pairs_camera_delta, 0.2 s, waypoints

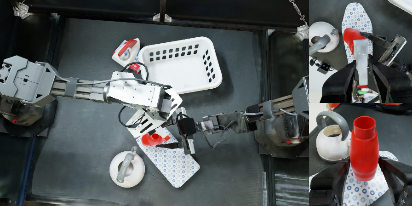R 12 115 860, -93 25 27, -18 -95 24, 45. L 3 62 731, -1 28 96, 78 -60 18, 20. Camera 956, 1 -28 -96

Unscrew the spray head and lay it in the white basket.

R: position x=+29 y=+23 z=-17 rotation rx=-0.6 ry=+0.6 rz=-2.8 grip=-45 | L: position x=+7 y=-36 z=+21 rotation rx=+0.0 ry=+0.1 rz=-0.1 grip=-20
